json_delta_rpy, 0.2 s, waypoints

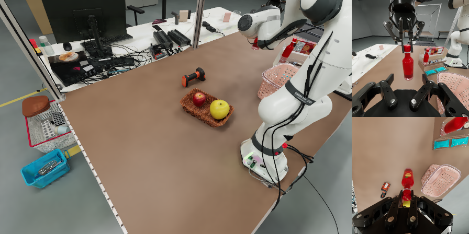R 474 -42 385, -15 35 -93, -93 -38 1, 27. L 455 36 331, 16 -89 -42, -98 -18 0, 88. Camera -45 1149 768, 47 -46 -75, -63 -77 7

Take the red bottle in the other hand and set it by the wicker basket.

{"right": {"position": {"x": -0.5, "y": 0.0, "z": -0.3}, "rotation": {"roll": 0.2, "pitch": -0.5, "yaw": 0.5}, "grip": 0.01}, "left": {"position": {"x": 14.3, "y": -52.1, "z": -18.6}, "rotation": {"roll": 0.4, "pitch": -0.2, "yaw": 0.8}}}
